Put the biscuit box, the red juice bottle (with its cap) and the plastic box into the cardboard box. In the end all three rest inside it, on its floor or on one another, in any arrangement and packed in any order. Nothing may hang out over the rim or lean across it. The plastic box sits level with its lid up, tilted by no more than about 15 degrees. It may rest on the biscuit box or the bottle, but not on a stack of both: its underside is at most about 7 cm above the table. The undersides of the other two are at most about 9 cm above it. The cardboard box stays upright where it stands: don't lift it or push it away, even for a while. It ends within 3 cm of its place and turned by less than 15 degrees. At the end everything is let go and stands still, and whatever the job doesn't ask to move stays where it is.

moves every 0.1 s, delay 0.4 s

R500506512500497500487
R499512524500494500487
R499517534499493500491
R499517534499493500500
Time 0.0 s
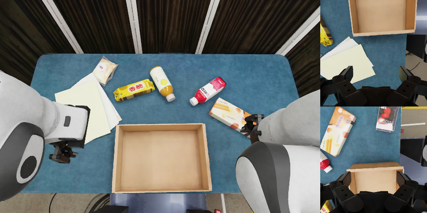C569 R564639273500600501497501400085e560556154 L441638278501600502497502400085e435556158

R499514533500493500500
R499515532500492500500
R499516533500492500500
R500516534500493500500
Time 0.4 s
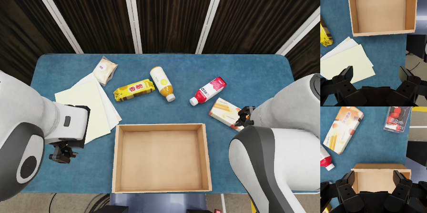C569 R563644283500600501505501400072e561551166 L441638278501600502497502400085e435556158

R499515534500493500500
R499516533499492500500
R499517533500493500500
R499518532500493500500
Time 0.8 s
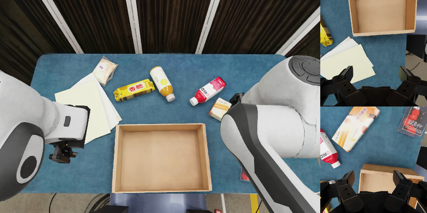C569 R563651296500600501516501401072e562548182 L441638278501600502497502400085e435556158

R499519532500493500500
R499519532499493500500
R499519532500493500500
R498520531500493500500
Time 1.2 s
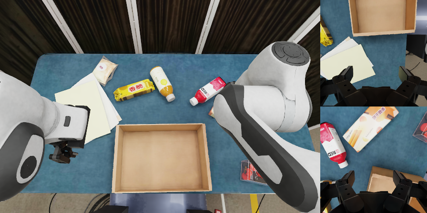C569 R562658309500600501526501404072e562548198 L441638278501600502497502400085e435556158

R498521530500493500500
R499522530499493500500
R499522530500494500500
R498522530500494500500
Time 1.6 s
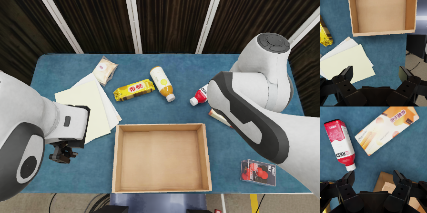C569 R561666321500600501536500407072e562552214 L441638278501600502497502400085e435556158

R498522529500493500500
R499523528500493500500
R501514518500497500500
R501512514500497500500
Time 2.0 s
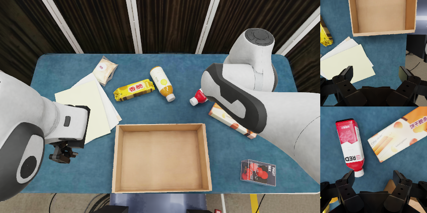C569 R561675333500600500545500411072e561557227 L441638278501600502497502400085e435556158

R500511514500496500500
R499516517499496500500
R500513512
R500507509500498500500
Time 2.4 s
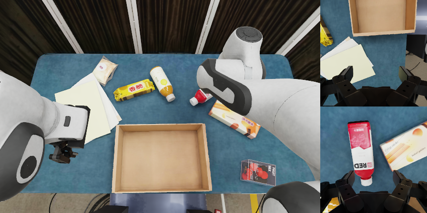C569 R560683342500600500552500414072e561564238 L441638278501600502497502400085e435556158

R500504507
R500507508
R500508508500498500500
R500506507
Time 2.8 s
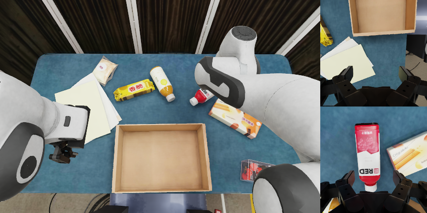C569 R560688347500600500555500417072e561568243 L441638278501600502497502400085e435556158

R500505506
R501506506500499500500
R501506506
R500503503
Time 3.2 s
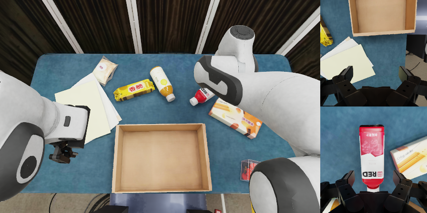C569 R560690350500600500557500418072e561570245 L441638278501600502497502400085e435556158

R500501501
hold
hold
hold
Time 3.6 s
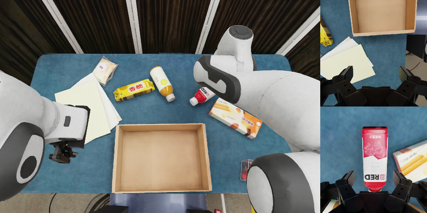C569 R560692352500600500558500419072e561572247 L441638278501600502497502400085e435556158

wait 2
R501508499
R502515498
R502525498
R501529499
R500527500
R500525501
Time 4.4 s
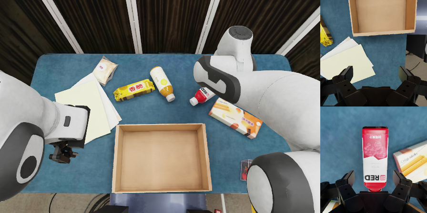C569 R560693352500600500558500419072e562573248 L441638278501600502497502400085e435556158

R501519501
R501514501
R500509501500500500460
R500506501500500500460
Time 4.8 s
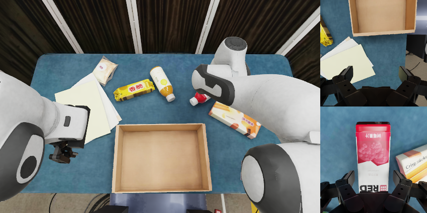C569 R560704351500600500558500419072e562577252 L441638278501600502497502400085e435556158

R500504501500500500460
R500502500500500499460
R500502500499500499460
R500502500499500500460
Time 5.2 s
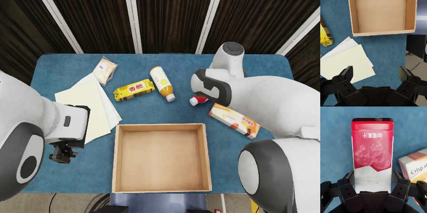C569 R560709351500600500558500419064e562579254 L441638278501600502497502400085e435556158

R501501500500500500460
hold
R500487500
R500474500
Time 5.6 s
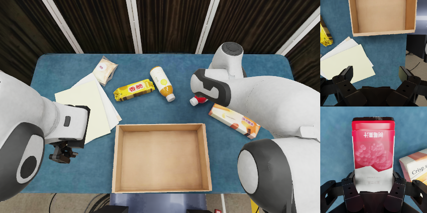C569 R560709351500600500558500419059e562580254 L441638278501600502497502400085e435556158

R500461500
R500459499
R499478499
R499494499
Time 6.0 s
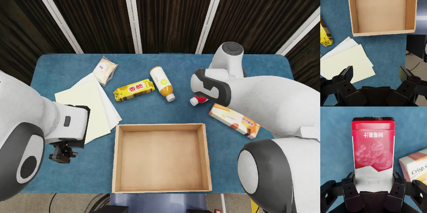C569 R560708351500600500558500419059e562579253 L441638278501600502497502400085e435556158

hold
R499498501
R499495501
R499496500
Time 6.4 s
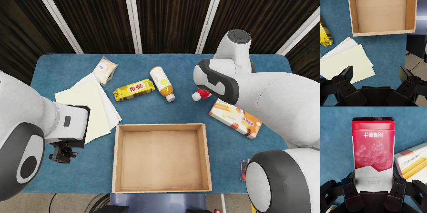C569 R561696351501600500558500419058e562573249 L441638278501600502497502400085e435556158

hold
hold
hold
R496489492500502500490
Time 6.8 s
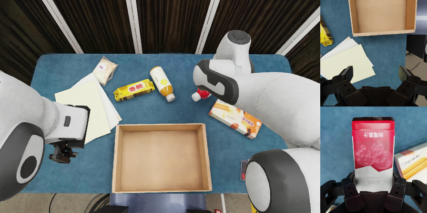C569 R560696351500600500558500419058e562574249 L441638278501600502497502400085e435556158

R492478485500503500490
R488471477500504500490
R488473476500504500490
R488480475499504500490
R487482474500505500490
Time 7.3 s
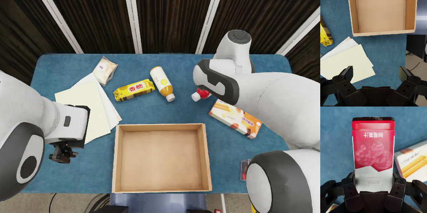C569 R560694350500600500557500418058e561572247 L441638278501600502497502400085e435556158

R485482472500505500490
R485484470500505499490
R485488470500506499490
R485490470501506499490
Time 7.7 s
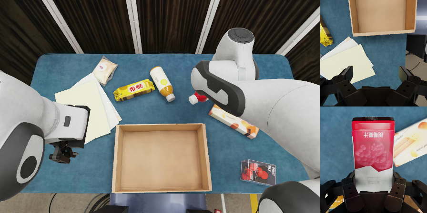C569 R554683340500600500552500415058e560563236 L441638278501600502497502400085e435556158

R485492469501506500490
R485493468501506500490
R484496469500506500490
R483497469501506500490
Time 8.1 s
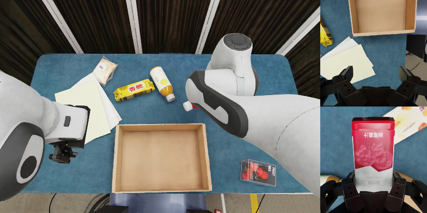C569 R548677328500600499545499411058e558556225 L441638278501600502497502400085e435556158

R483499469501506500490
R484500468501506500490
R483500468500506499490
R483500469500506500490
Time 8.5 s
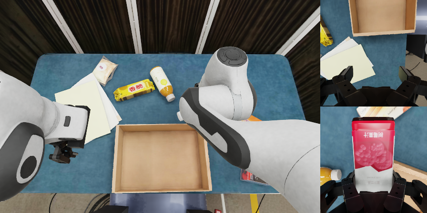C569 R542674317500600499538499408058e558552215 L441638278501600502497502400085e435556158

R483499469501506500490
R484500469501506500490
R484500469501506499490
R483500469501506500490
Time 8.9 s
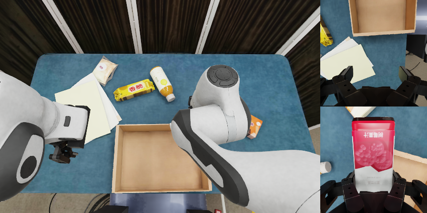C569 R534674302500600499529499404058e558549204 L441638278501600502497502400085e435556158

R483499469501506500490
R483500468500506500490
R483502469500506500490
R484503470500506500490
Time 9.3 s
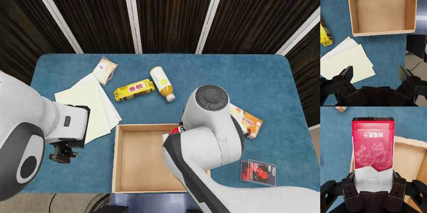C569 R528674289501600499521499402058e558548194 L441638278501600502497502400085e435556158

R485508470501505500490
R484512471501505500490
R486521475501505500490
R488525479501504500490
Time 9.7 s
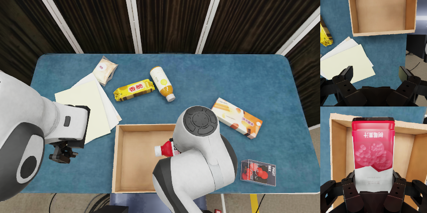C569 R521674276500600499512499401058e558548184 L441638278501600502497502400085e435556158

R491531486501503500490
R493534489500503500490
R496535496
R498532500
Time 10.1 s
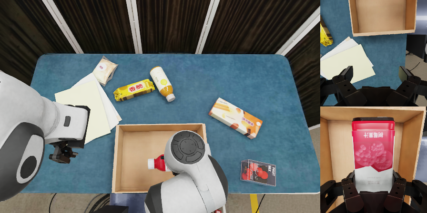C569 R515680264501600499506499400058e558548181 L441638278501600502497502400085e435556158

R499521502
R500517501
R500515501
R500517501
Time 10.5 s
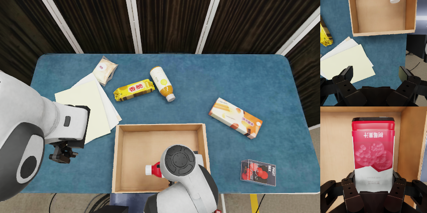C569 R513694260501600499502499400058e554548191 L441638278501600502497502400085e435556158

R500515501
R499508502
R499507501
R499507501
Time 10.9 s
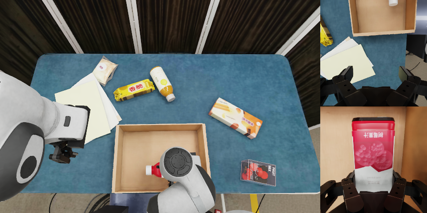C569 R513701260501600499502499400058e551549200 L441638278501600502497502400085e435556158

R500509501
R500508502
R500507501
R499504501501500501514
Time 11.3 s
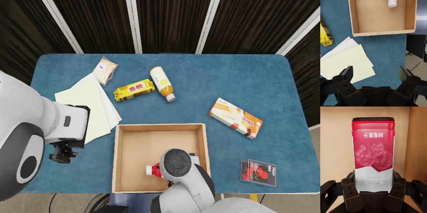C569 R513705260501600499502499400058e550550206 L441638278501600502497502400085e435556158

R499503501501500501510
R500502500500500500510
R501502499
hold
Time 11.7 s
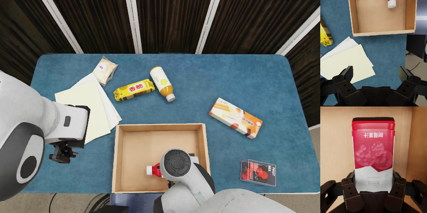C569 R513708260501600499502499400058e549551210 L441638278501600502497502400085e435556158

hold
hold
hold
hold
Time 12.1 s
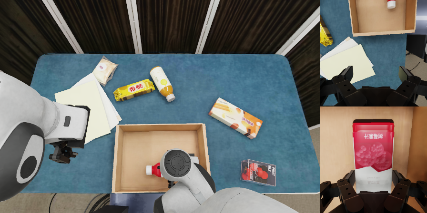C569 R513708260500600500502500400069e549552211 L441638278501600502497502400085e435556158

hold
hold
R500485500 L510503505500501500460
R499470500 L520505509500503500460
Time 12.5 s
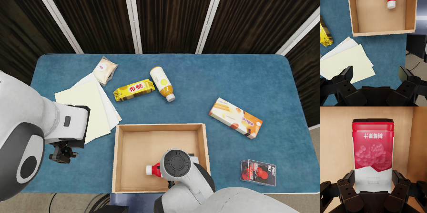C569 R513708260501600500502500400069e549551210 L441638278501600502497502400085e435556158

R500470499 L520505509500502500463
R502472497 L517504509500501500472
R506474499 L515503509500502500481
R508463501500501501500 L522506511500503500490
R503474499 L515505508
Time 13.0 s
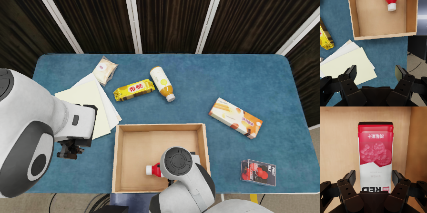C569 R512701261500600500502500400069e551550202 L445639280501600502494502400067e435555161

R508480499499501500517 L517504509500502500500
R516480504499502500517 L524505512500503500500
R526473509500504500513 L535508517499504500500
R528476509500504500505 L535510517499503500500
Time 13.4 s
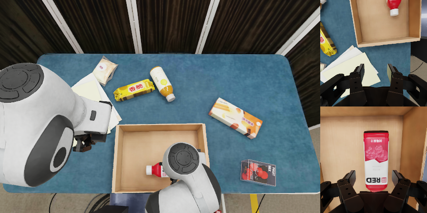C569 R514689262500600501501501400069e555548186 L452641284500600502491502400044e435553166

R531489508499504500500 L531508517500503499500
R533493510500504500500 L531507515500504499500
R533496511500505500500 L532509515499504500500
R532498510500505500500 L532508517499503500500
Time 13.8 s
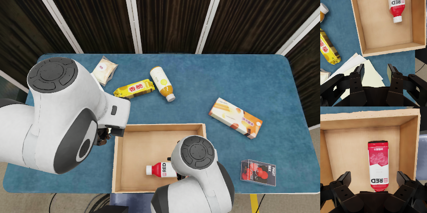C569 R522680264500600500497500400085e558549176 L463644289500600502487502401044e436550174

R533500511500504500500 L532508517500503500500
R533500512500504500500 L531508516500504500500
R532500512500505500500 L531508515500504501500
R532500512499505500500 L532508516500504501500
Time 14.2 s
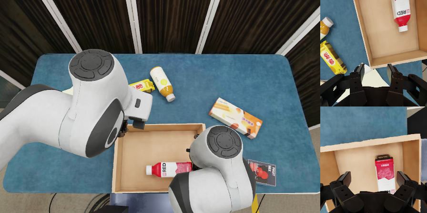C569 R535677269500600500489500401085e559549174 L476647295501600501481501402044e439548185

R533500512500504500500 L532508517500504500500
R533500513500504500500 L531509517500503500500
R532500513500504500500 L530509517500503500500
R531501512500505501500 L532509516500504501500
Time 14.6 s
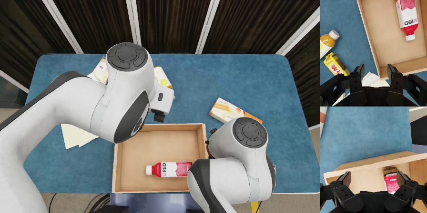C569 R549677274501600500481500402085e559549177 L489651301500600501475501403044e442548197

R532502513500505501500 L532510515500504500500
R532503512500504500500 L531512516500503500500
R532504513500504500500 L530513516500503500500
R531504513500505500500 L530513516500503501500
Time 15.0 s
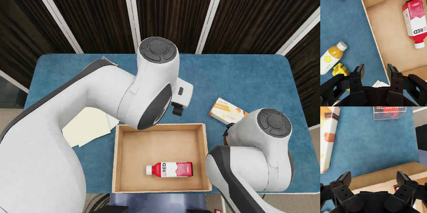C569 R563678279501600500474500403085e560548182 L501654307501600501470501405044e446550209

R532505512500505500500 L531513515500503500500
R531505513500504500500 L530513515499504500500
R531506513500504500500 L529515515499504500500
R532506513500504500500 L529516516500503501500
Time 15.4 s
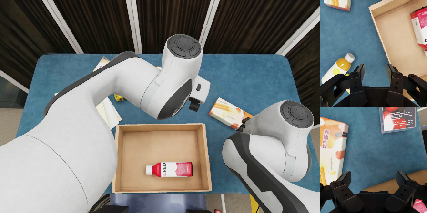C569 R577679285501600500467500406085e562548190 L514660313501600501465501406044e451554220

R532507513500504500500 L529516515500503501500
R531508513500505501500 L529517514500503501500
R530509513500505501500 L528517515499503500500
R530509513500504501500 L527518515500503500500
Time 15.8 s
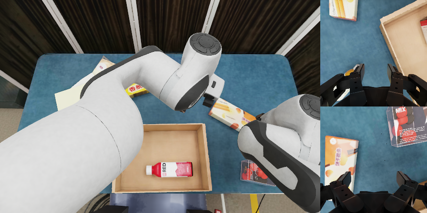C569 R590681290501600500460500408085e565548199 L526665319501600500460501408044e456560231

R529509513500504500500 L527519515500504500500
R529510513500505501500 L527519514500504501500
R529510513500504501500 L527520514500503501500
R528509513500504501500 L526519515500503501500
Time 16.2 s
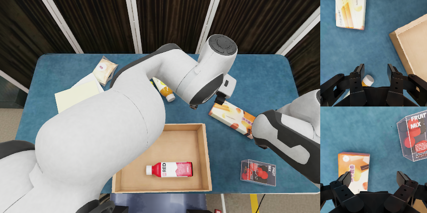C569 R604685295501600500453500412085e569551209 L538673325501600500456500410044e463568241

R515505508 L516511510
R502501504 L513509508499502500500
R494498500 L513508508
R496497500 L517512509500502500500
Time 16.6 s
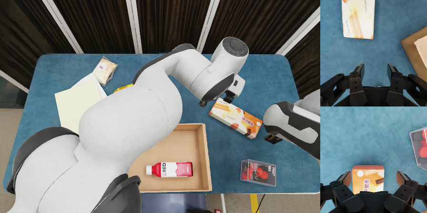C569 R615689299501600499448500415085e574554217 L548680329500600500451500413044e469577248

R497498499 L512510506
R497498500 L508505505
R498499500 L505503505
L508506505500501500500
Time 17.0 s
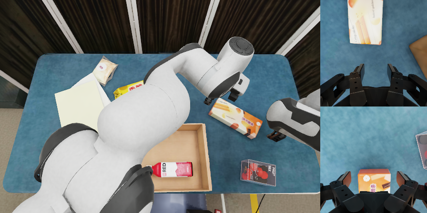C569 R620690301501600499446500416085e575555221 L555685333500600500449500414044e474586252

L507508503
L506504504
L505503504500501501500
L506504504
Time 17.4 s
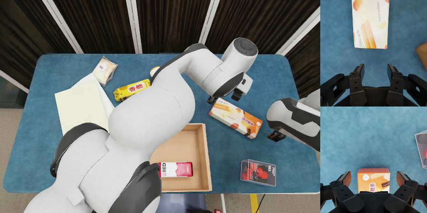C569 R619690301500600499446500416085e575555220 L559688335500600500448500415044e477591254

L505505503
L502503502
hold
hold
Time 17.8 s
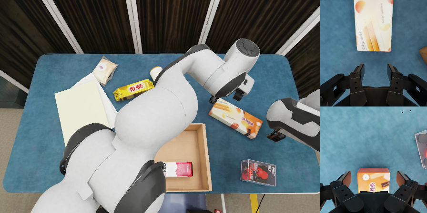C569 R619690301500600499446500416085e575555220 L561690336500600500447500415044e479595255

hold
R498508501500500500460 L499508502
R497517503501500500460 L498516503
R498529504501500500464 L498528503
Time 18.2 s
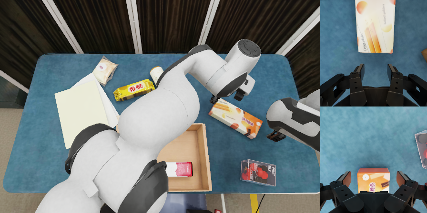C569 R619690301500600499446500416085e575555220 L562691337500600500446500416044e480597255

R500535504500500499472 L500533502
R501533502500500500480 L501532501
R501530503501500500489 L501529501
R501524503 L501522502
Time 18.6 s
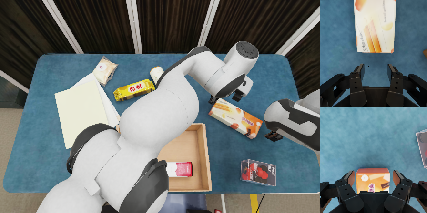C569 R619692301500600499446500416073e575556222 L562693337499600500446499416044e480598256

R501520502 L501518502
R498511504 L503510500
R496504505 L505504498
R495502506 L506501497
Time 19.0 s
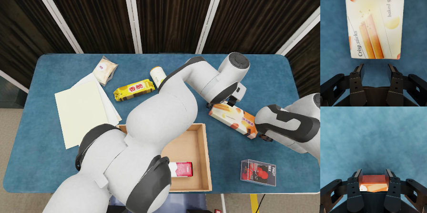C569 R618707301500600500446500416044e578561231 L561708337499600500446499416044e482605257

R494503506 L506502497
R494503505 L505503497
R495502505 L505502497
R495501505 L505500497
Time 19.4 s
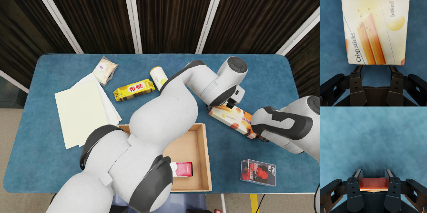C569 R617711302500600500446500416044e579564234 L563711337500600500446500416044e483607258

R496501504 L505500497
R496490504 L505489497
R496479504 L505478497
R496470503 L505470496
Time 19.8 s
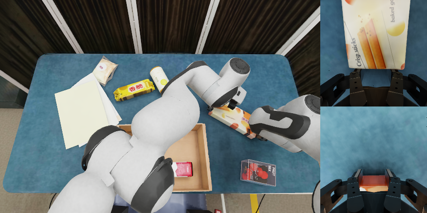C569 R616711303500600500446500416044e579564235 L564711336499600500446500416044e483608257

R496471502 L504471495
R496486502 L504487494
R496497503 L504498495
R496502503 L505503495
